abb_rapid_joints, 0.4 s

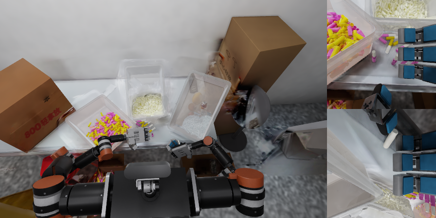R joints 126 -86 53 49 -96 68 -160, 423 -198 -1, 91 -2 -41, -4 -100 -2, 3, tips -98 -73 130, -86 -91 121, -54 -96 104, -29 -110 98. L joints -128 -76 -32 105 129 42 41, 417 116 131, 41 35 -84, 64 -77 0, 26, tips -101 68 134, -94 106 130, -66 120 127, -38 131 119. Camera -103 -37 1370, 53 -4 -84, -5 -100 1
T_ROB_R: MoveAbsJ [125.8,-86.5,52.7,49.2,-95.9,68.0,-159.7], vmax, fine, tool0;
T_ROB_R: g_MoveTo 2.9;
T_ROB_R: Set_thumb [-98.2,-73.0,130.3];
T_ROB_R: Set_index [-85.7,-90.7,120.6];
T_ROB_R: Set_middle [-54.4,-95.5,104.2];
T_ROB_R: Set_ring [-29.3,-109.9,98.4];
T_ROB_L: MoveAbsJ [-128.0,-75.6,-31.6,105.3,128.7,42.3,41.3], vmax, fine, tool0;
T_ROB_L: g_MoveTo 25.9;
T_ROB_L: Set_thumb [-101.5,68.2,133.8];
T_ROB_L: Set_index [-93.6,106.5,130.3];
T_ROB_L: Set_middle [-66.3,119.9,127.1];
T_ROB_L: Set_ring [-38.2,131.2,119.2];

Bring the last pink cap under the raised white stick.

T_ROB_R: MoveAbsJ [125.3,-85.7,53.4,53.7,-95.6,68.3,-153.3], vmax, fine, tool0;
T_ROB_R: g_MoveTo 2.2;
T_ROB_R: Set_thumb [-98.3,-72.8,130.4];
T_ROB_R: Set_index [-85.8,-90.8,120.6];
T_ROB_L: MoveAbsJ [-125.2,-84.7,-33.5,93.2,135.4,37.3,42.5], vmax, fine, tool0;
T_ROB_L: g_MoveTo 28.2;
T_ROB_L: Set_thumb [-102.1,68.8,133.5];
T_ROB_L: Set_index [-93.2,105.8,129.8];
T_ROB_L: Set_middle [-66.0,119.5,126.8];
T_ROB_L: Set_ring [-38.0,130.7,118.8];
